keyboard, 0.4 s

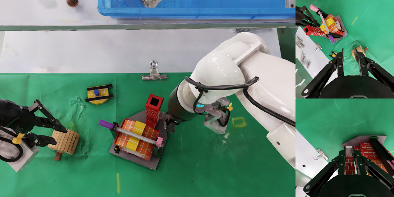R 56 814 234, -15 98 10, -38 3 -93, 18. L -203 692 158, 44 90 1, -67 34 -66, 31. Camera 891, 0 94 33, 100 0 0

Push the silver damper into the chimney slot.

R> a1 z16
